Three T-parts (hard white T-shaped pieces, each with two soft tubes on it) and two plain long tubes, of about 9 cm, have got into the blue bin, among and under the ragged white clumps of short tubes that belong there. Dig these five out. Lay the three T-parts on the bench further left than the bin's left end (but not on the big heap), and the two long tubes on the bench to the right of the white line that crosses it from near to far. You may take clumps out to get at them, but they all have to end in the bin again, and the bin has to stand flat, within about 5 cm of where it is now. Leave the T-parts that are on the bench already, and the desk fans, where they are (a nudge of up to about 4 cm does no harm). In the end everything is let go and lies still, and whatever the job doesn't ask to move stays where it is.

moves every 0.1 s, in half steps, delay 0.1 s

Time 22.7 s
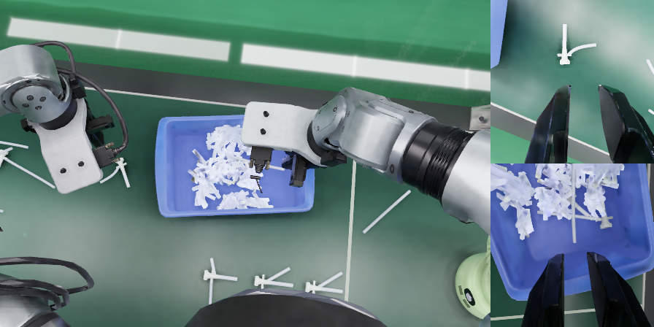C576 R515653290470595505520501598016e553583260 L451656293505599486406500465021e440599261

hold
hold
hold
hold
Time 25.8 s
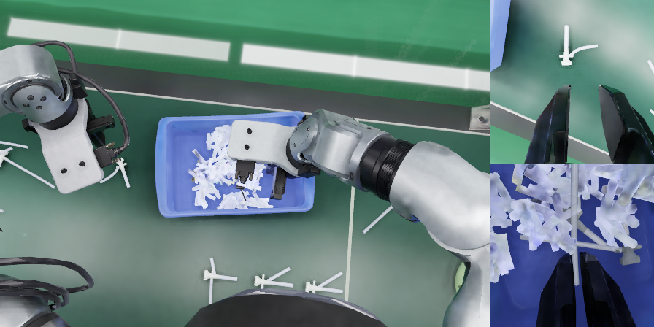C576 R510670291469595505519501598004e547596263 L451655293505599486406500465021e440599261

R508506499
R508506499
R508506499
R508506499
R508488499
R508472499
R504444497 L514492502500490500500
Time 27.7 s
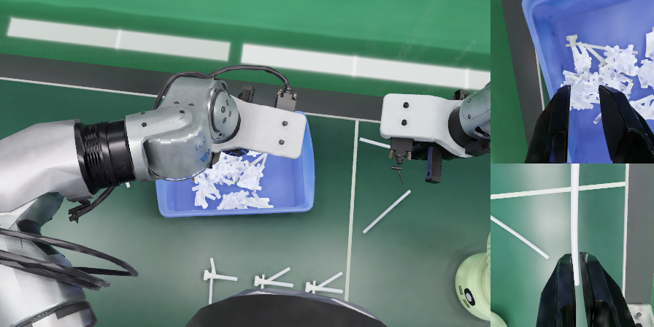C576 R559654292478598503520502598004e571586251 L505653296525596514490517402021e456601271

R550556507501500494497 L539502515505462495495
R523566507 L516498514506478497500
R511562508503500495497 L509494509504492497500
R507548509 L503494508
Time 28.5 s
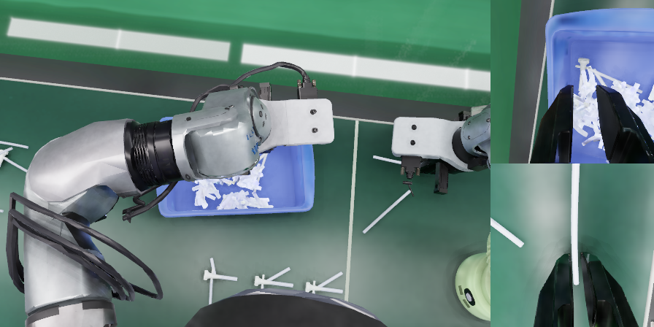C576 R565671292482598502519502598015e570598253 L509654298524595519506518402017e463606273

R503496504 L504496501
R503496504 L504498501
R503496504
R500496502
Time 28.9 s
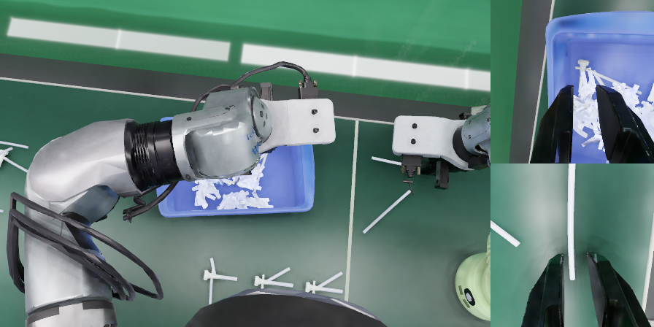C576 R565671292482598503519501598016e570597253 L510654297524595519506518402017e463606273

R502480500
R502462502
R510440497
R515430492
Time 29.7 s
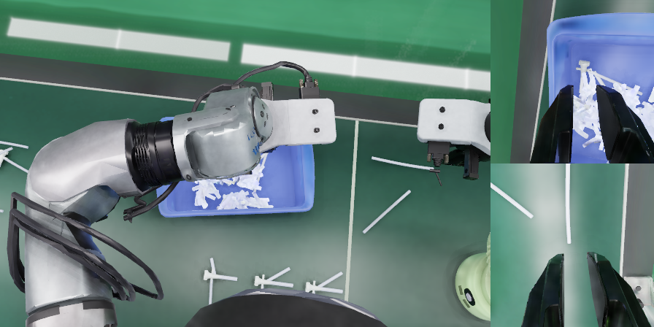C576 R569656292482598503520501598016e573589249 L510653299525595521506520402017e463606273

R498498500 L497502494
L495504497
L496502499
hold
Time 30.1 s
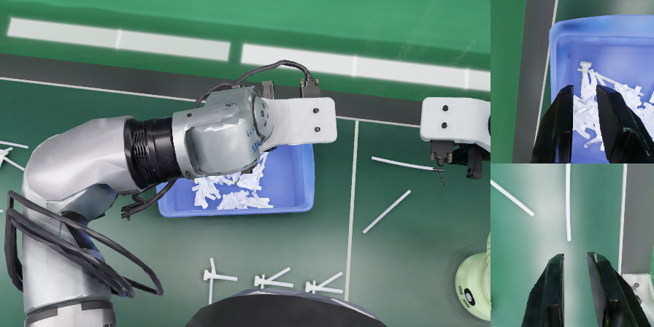C576 R568655292482598503520501598016e574589249 L510654298525595520506519402017e463605274

hold
hold
hold
hold
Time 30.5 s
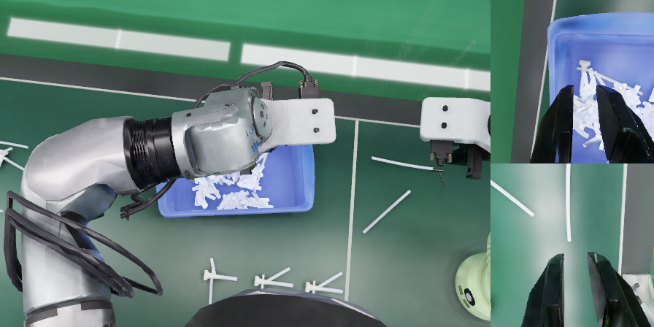C576 R568655292482598503520501598016e574589249 L510654298524595520506519402017e463605273

hold
L503518504
L507536505
L509552509
L512554512
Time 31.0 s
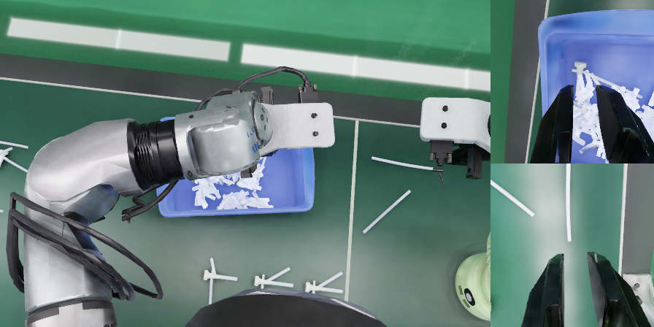C576 R568655292482598503520501598016e574589249 L510659297524595518506517402017e464607273

L510550515
L510546513
L508536513
L507530509
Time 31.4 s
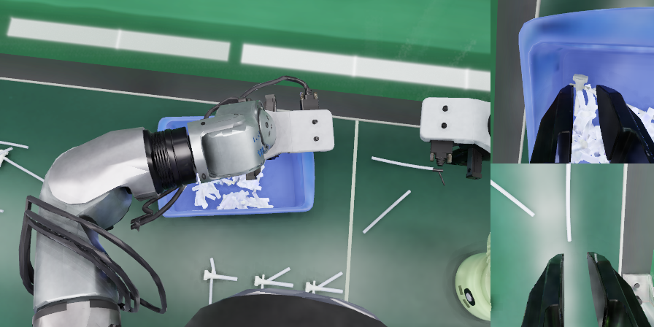C576 R568655292482598503520501598016e574589249 L512667299525595518506517402017e465612272

L503524506
L500524502
L500514502
L502508502
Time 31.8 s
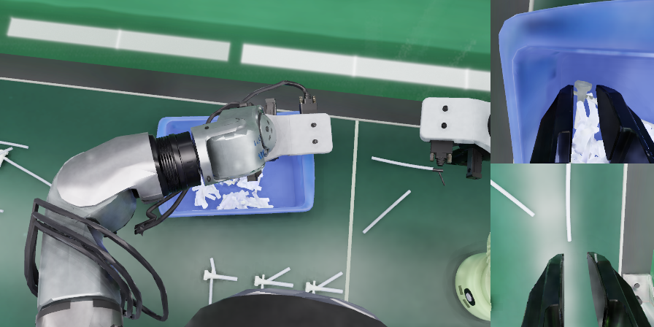C576 R568655292482598503520501598016e574589249 L512671300525595519506518402017e466613272

L500506500
L500506500
L500506498500500502483
L500506498500500502483
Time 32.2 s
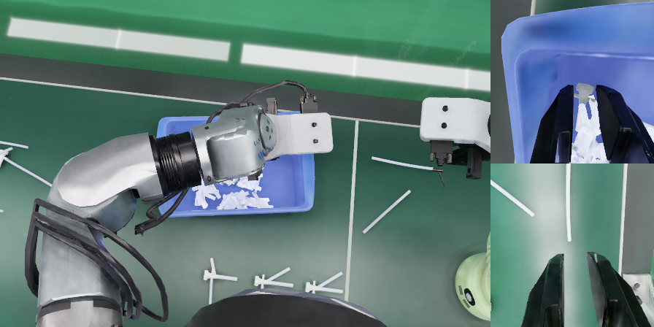C576 R568655292482598503520501598016e574589249 L512671300525595519506518402010e466614272

L498504500500500502490
L498504498500500502490
L498504498500500500490
L500490500
L500476500
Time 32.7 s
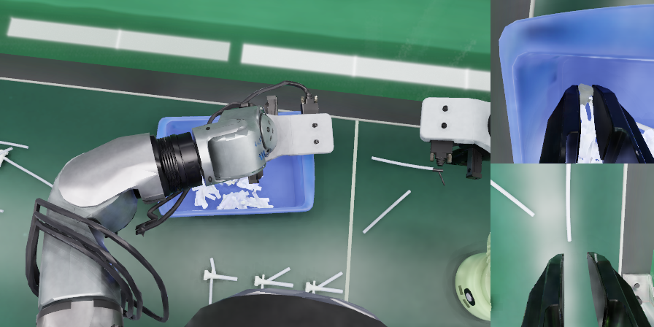C576 R568655292482598503520501598016e574589249 L512671300525595520506519402010e466613272

L500460500
L504444501
L504432499
L502422500
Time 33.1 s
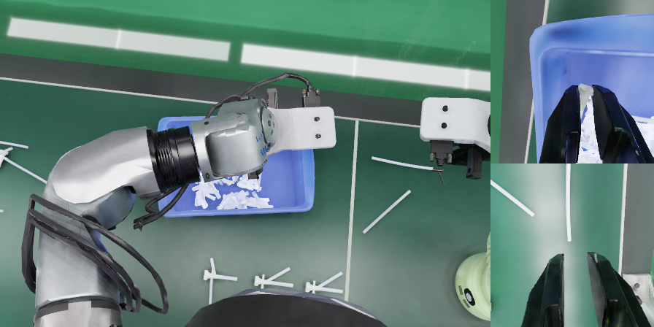C576 R568655292482598503520501598016e574589249 L512663300524595521506520402010e466609273

L502434498
L501450496
L501472496
L502484498
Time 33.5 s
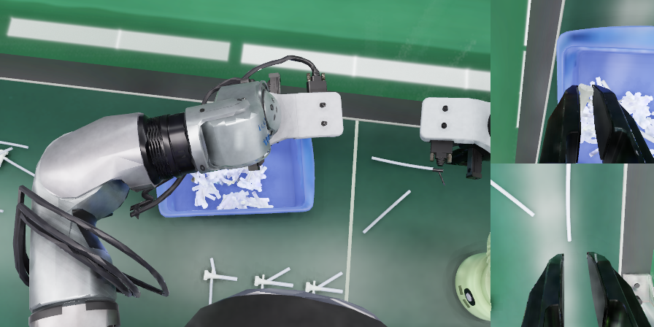C576 R568655292482598503520501598016e574589249 L512654300524595520506519402010e466604274

L504492497
L504492499
L504494499
L504494499
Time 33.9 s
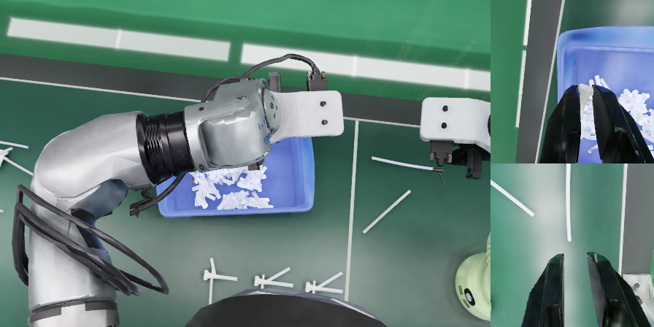C576 R568655292482598503520501598016e574589249 L512654300524595520506519402010e466604274

L502494500
L502496500
hold
hold
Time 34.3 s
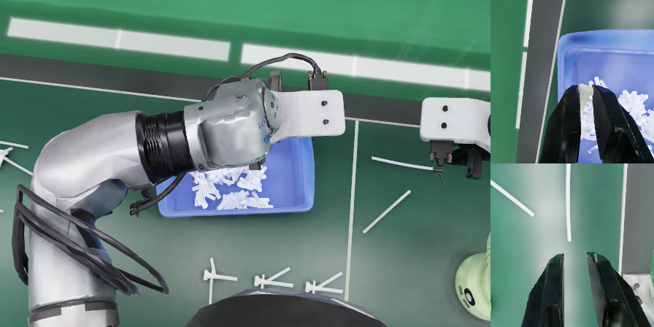C576 R568655292482598503520501598016e574589249 L512653300525595520506519402010e464603274

hold
L483498507500502502491
L465498511498504500491
L424500521498510500491
L399502527496516501491
L376502534496520503491
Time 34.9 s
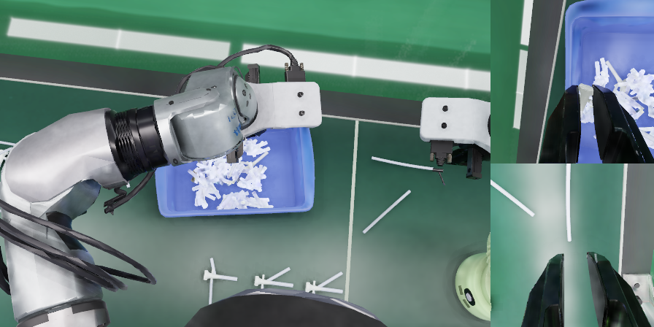C576 R568655292482598503520501598016e574589249 L500652304525595517505516402010e456600271

L373504533494524503491
L368504536494524503491
L367506534494522503491
L387516529494520503491
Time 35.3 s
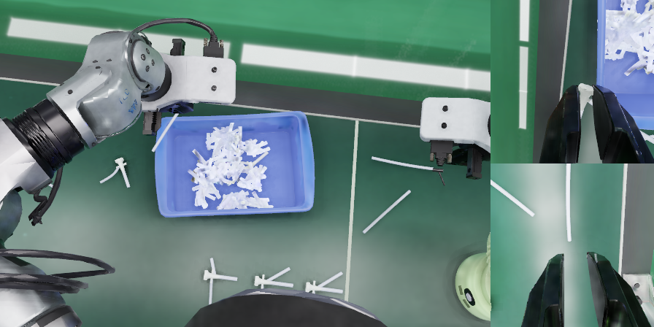C576 R568655292482598503520501598016e574589249 L478651310528596511494513401010e445598266

L405522524494518503491
L437550513494516503491
L458574506496514503491
L478582499496510503491e522556509
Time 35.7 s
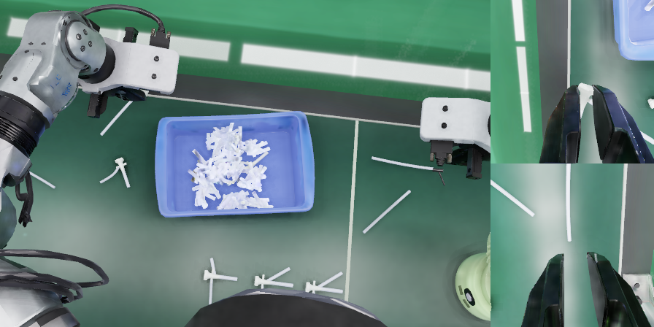C576 R568655292482598503520501598016e574589249 L467658313529596505484510402010e445602265

L484572500498506502491e524552509
L488552504
L490540503
L490526501501500504514
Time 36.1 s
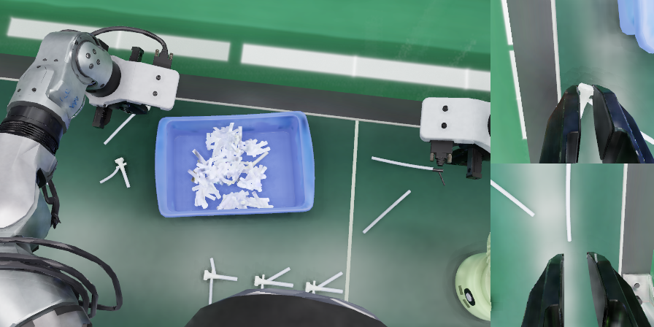C576 R568655292482598503520501598016e574589249 L466668313529596504481509402010e448609267

L492516497501500504513
L489510496498500502510
L491508495
L491510495
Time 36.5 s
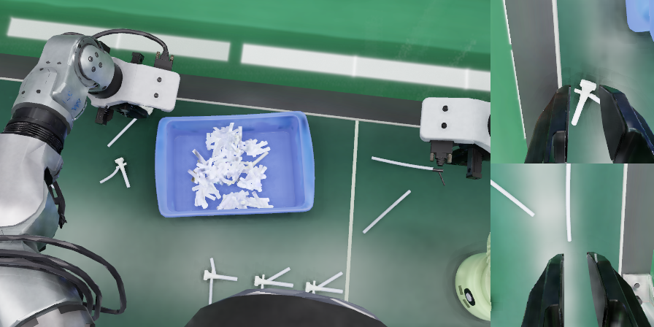C576 R568655292482598503520501598016e574589249 L466669314528596504481510402022e449610267

L493508493
L495506495
L495504497
L496502499
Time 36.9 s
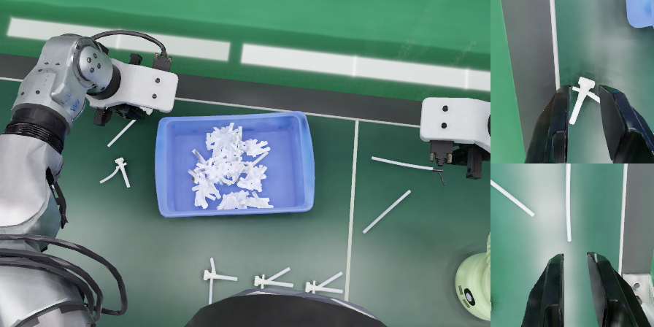C576 R568655292482598503520501598016e574589249 L465670313528596504481509402022e449610267

L498502498
hold
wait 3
L502484500500498500500
L504468497500496500500
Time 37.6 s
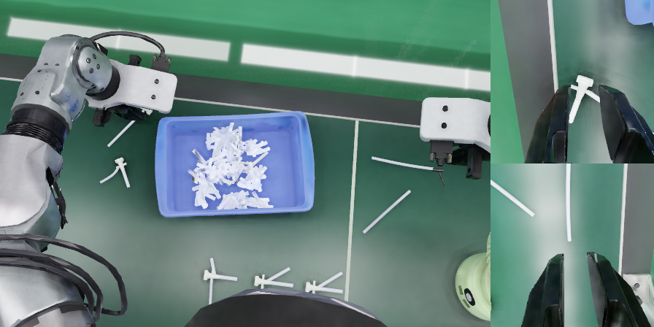C576 R568655292482598503520501598016e574589249 L465670313527596503481509402022e448609267

L510432497500492498500
L519406495499488496500
L548406483499478490500
L570422469496470486500
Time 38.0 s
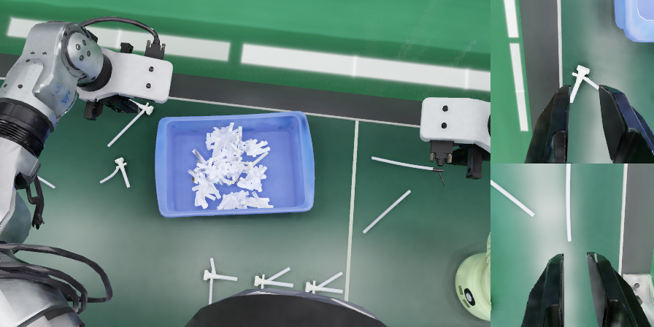C576 R568655292482598503520501598016e574589249 L466657312527596505488509401022e444603265

L600454451495458482500
L619476442495448481500
L626490433493446481500
L621494432491446483500e540560524
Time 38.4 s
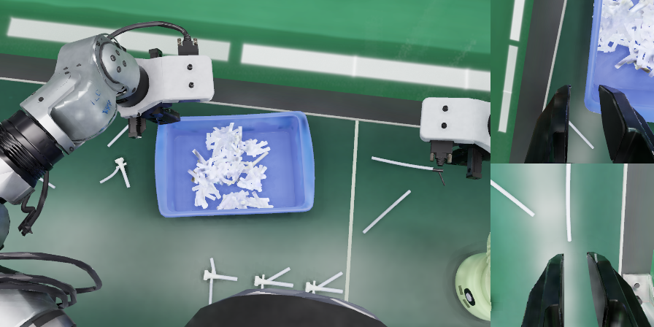C576 R568655292482598503520501598016e574589249 L485652303535593512516506401022e444603264

L602500440492452485500e554580524
L582496456496458486500
L549490479501468492495
L536494483501478494495
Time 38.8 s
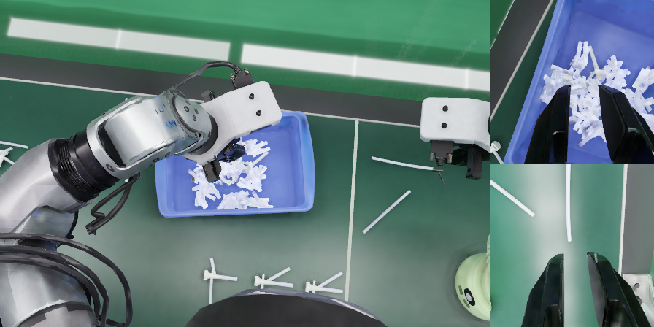C576 R568655292482598503520501598016e574589249 L502654293539591516539499408020e451613267

L513494494502486498500
L511496492
L502494500
L502494500
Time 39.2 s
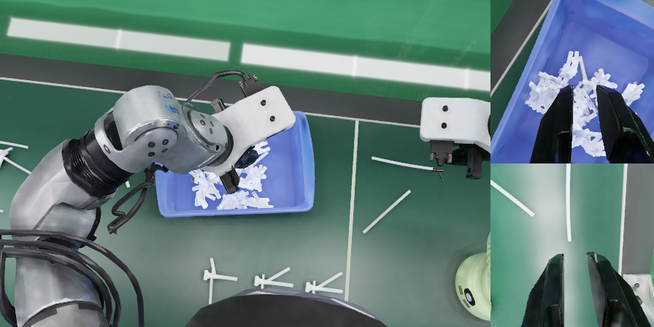C576 R568655292482598503520501598016e574589249 L504654293538591519545500411018e454616268

L502494500
L502494500
L502496500
hold
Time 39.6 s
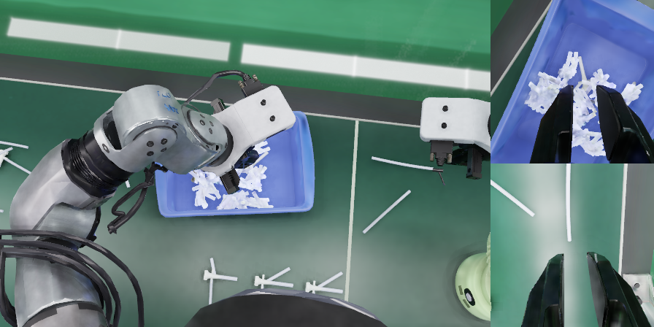C576 R568655292482598503520501598016e574589249 L504654293538591519545500411018e454616268

hold
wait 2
L504508501495496507493
L508518503490492516493
L512530502484486527492
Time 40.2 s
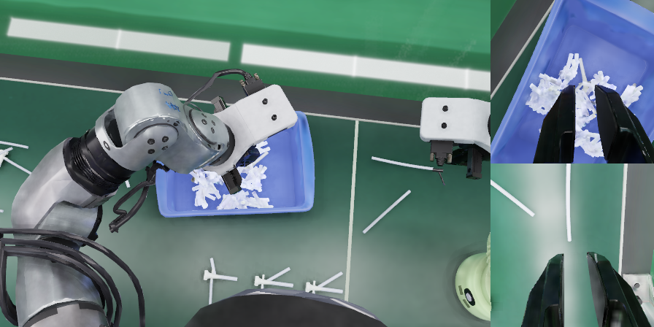C576 R568655292482598503520501598016e574589249 L505654293535592519547500412012e457615269

L510540499479482533495
L506548499483486525500
L500554500490492514500e519496505
L497550507499496506500e500498500
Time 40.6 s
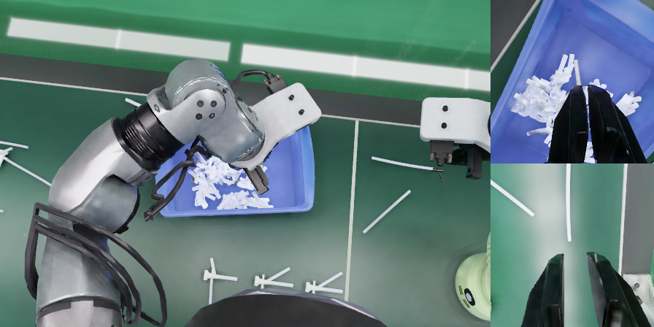C576 R568655292482598503520501598016e574589249 L507661293522597511553498415004e465614272

L499546510
L503536508
L501530510
L499520506500500502510
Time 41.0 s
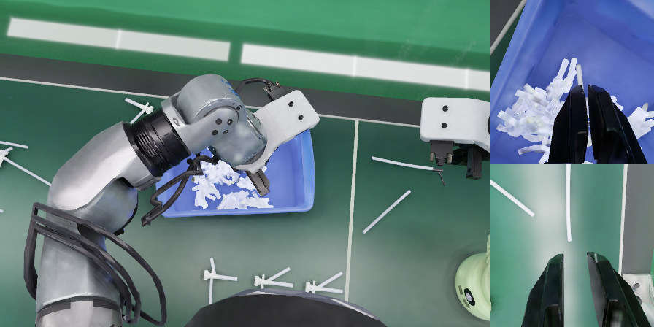C576 R568655292482598503520501598016e574589249 L507667294521597511553499416004e465614272

L501512504500500502510e500492502
L499506504502498502507
hold
hold
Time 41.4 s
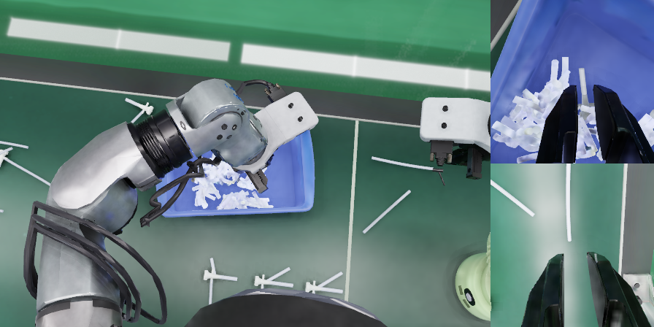C576 R568655292482598503520501598016e574589249 L508669294520597512554499416013e465614272

hold
hold
L498500500500500500514
L498500500500500500514
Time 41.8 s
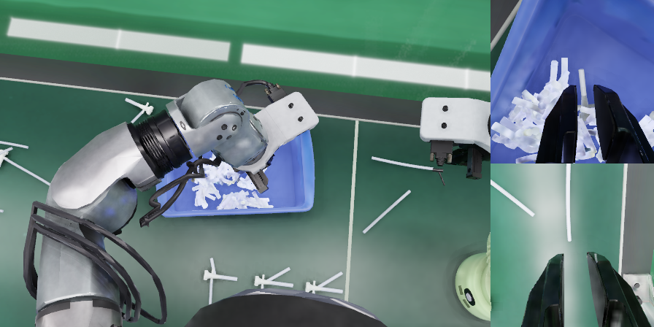C576 R568655292482598503520501598016e574589249 L507669294520597512554499416019e465614272

L500498500500500500508
hold
hold
hold
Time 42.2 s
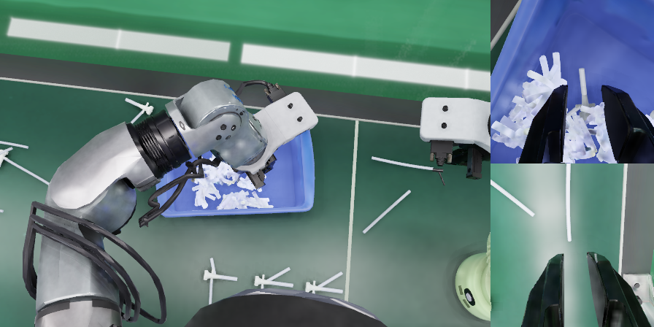C576 R568655292482598503520501598016e574589249 L507669294520597512554499416026e465614272

L500504500500500500495
L500510502500500500495
L500520500500500500489
L498528498500500502492
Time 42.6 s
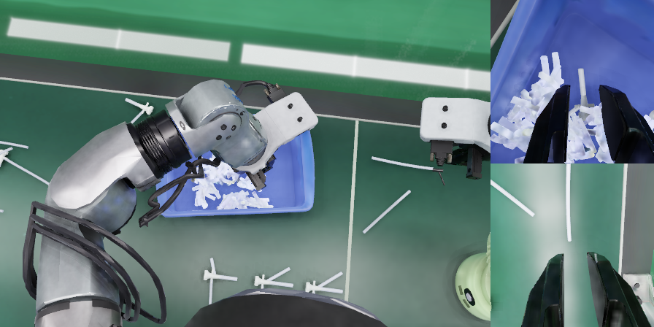C576 R568655292482598503520501598016e574589249 L508670294520597512554499416019e465614272

L497522496500500502495
L495516497
L495510497
L495510497
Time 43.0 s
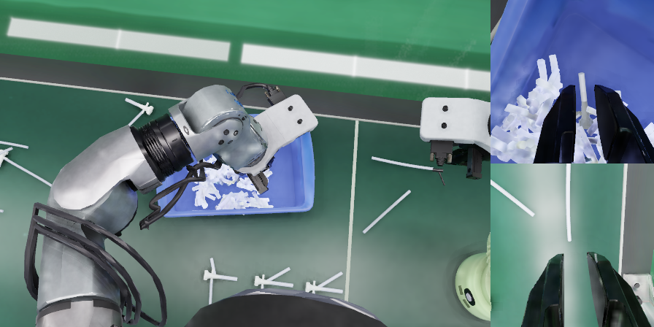C576 R568655292482598503520501598016e574589249 L508671294521597512554499416015e465615271

L495510497500500502486
L495510497500502502486
L494510499500500502495
L492510499
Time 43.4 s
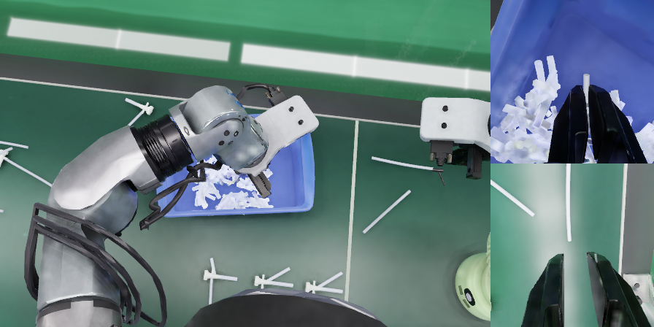C576 R568655292482598503520501598016e574589249 L508671294521597512553499415004e465615271

L492510499
L494510499
L494510499
L492510499
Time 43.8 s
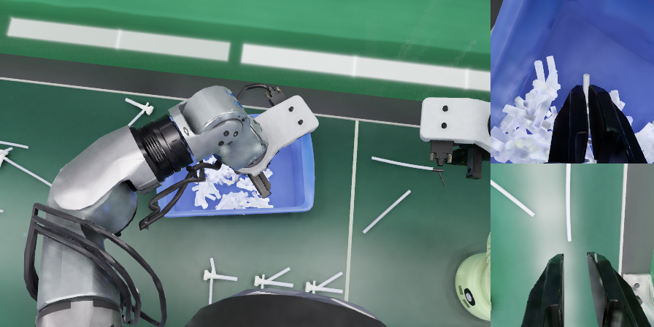C576 R568655292482598503520501598016e574589249 L508671294522597512553498416004e465614271

L492510499
L494510499
L492510499
L494510499
L494510499
L492510499
L494494499498500498497
L496480501495500493497
L498470500492500485497
L508462501489500477497
L510464501485500468497
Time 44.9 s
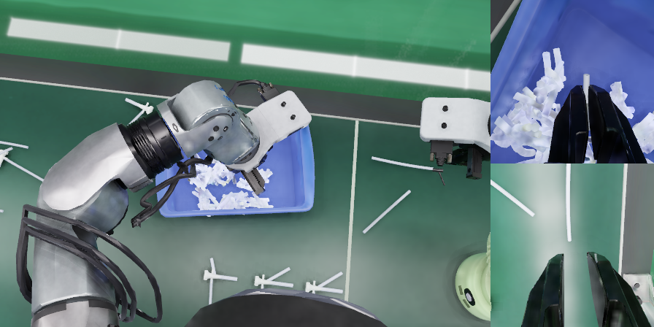C576 R568655292482598503520501598016e574589249 L507668294527596507554491416004e462613271

L512466500484500460497
L511466504483500456497
L512468500483502454497
L512468502483502456497
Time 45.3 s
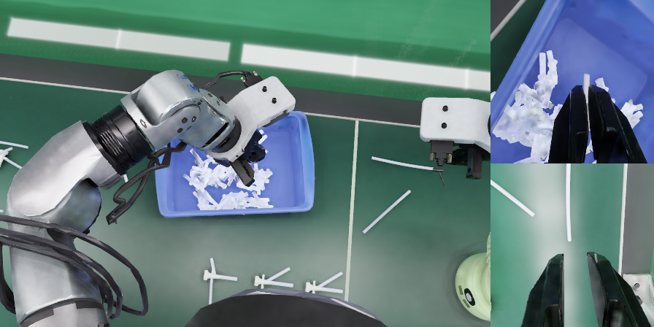C576 R568655292482598503520501598016e574589249 L508663293549587497550469419004e456611270

L508470503483500456497
L508466503485500464497
L505462503488500471497
L505458503493500479497
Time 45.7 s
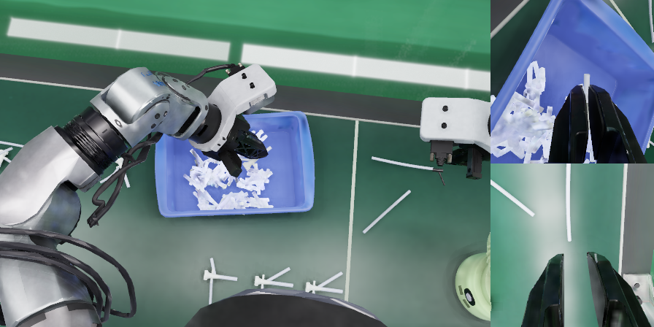C576 R568655292482598503520501598016e574589249 L509658293566574488542451423004e452610269

L503452506495500482497
L505464505498500488497
L504478501499500492497
L504488499
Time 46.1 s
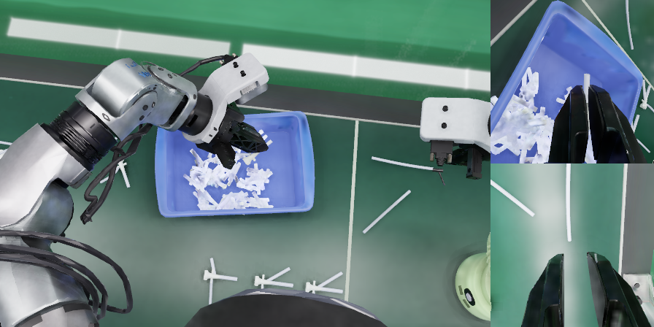C576 R568655292482598503520501598016e574589249 L509654294570570487539448424004e451609268

L504490499
L504492499
L502494502
L502496500
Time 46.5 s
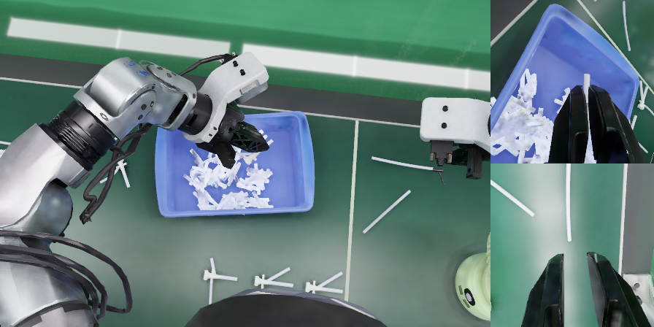C576 R568655292482598503520501598016e574589249 L509653294571570488538448424004e451609268

hold
hold
hold
hold
